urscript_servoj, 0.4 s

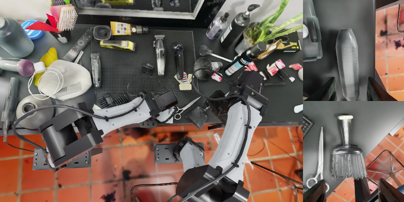R joints -35 67 53 -69 2 13, 160 -348 131, 8 -10 -99, -74 -67 1, 59. L joints -65 113 72 -44 4 29, 149 -108 12, -2 -11 -99, -100 7 1, 36. Camera 40 -27 814, 22 -11 -97, -3 -99 11
servoj([-0.6099, 1.1694, 0.9284, -1.2067, 0.0357, 0.2268]) # right
rq_move(101) # right
servoj([-1.1285, 1.9756, 1.2547, -0.7605, 0.0669, 0.5139]) # left
rq_move(162) # left

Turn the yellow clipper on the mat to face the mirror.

rq_move(100) # right
servoj([-1.0532, 1.8590, 1.4915, -1.0514, 0.0797, 0.5933]) # left
